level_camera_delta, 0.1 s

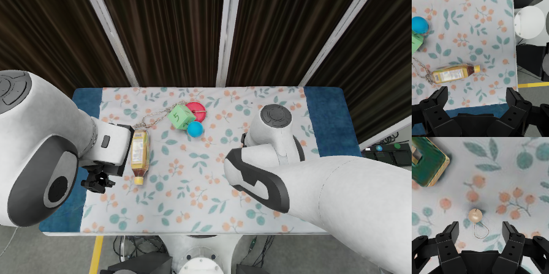R 151 783 239, -1 100 0, 36 0 -93, 63. L -220 536 151, 2 100 3, -14 4 -99, 85. Camera 858, -1 92 38, 100 1 0

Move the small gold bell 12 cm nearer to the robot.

R497519508500495499501
